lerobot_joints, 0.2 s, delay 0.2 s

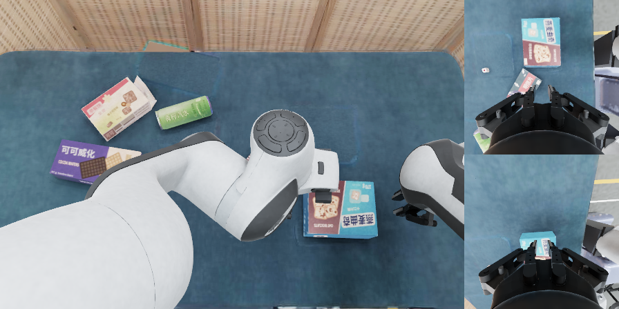R joints 0 -10 -16 -153 5 136 25, 370 -339 142, -9 14 -99, -100 -1 9, 25. L joints -16 1 -26 -142 -11 150 11, 363 -93 151, 2 -16 -99, -100 -2 -2, 30. Camera 177 0 861, 35 4 -94, 11 -99 0
{"right_j1.pos": -0.2, "right_j2.pos": -10.3, "right_j3.pos": -16.3, "right_j4.pos": -152.9, "right_j5.pos": 4.7, "right_j6.pos": 135.6, "right_j7.pos": 24.9, "right_grip.pos": 29, "left_j1.pos": -15.9, "left_j2.pos": 1.0, "left_j3.pos": -26.3, "left_j4.pos": -142.5, "left_j5.pos": -11.2, "left_j6.pos": 149.8, "left_j7.pos": 11.1, "left_grip.pos": 35}

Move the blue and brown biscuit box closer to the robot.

{"right_j1.pos": 0.1, "right_j2.pos": -4.8, "right_j3.pos": -17.3, "right_j4.pos": -151.3, "right_j5.pos": 8.5, "right_j6.pos": 137.4, "right_j7.pos": 20.3, "right_grip.pos": 30, "left_j1.pos": -17.5, "left_j2.pos": 8.2, "left_j3.pos": -26.1, "left_j4.pos": -139.4, "left_j5.pos": -6.7, "left_j6.pos": 153.7, "left_j7.pos": 6.1, "left_grip.pos": 35}
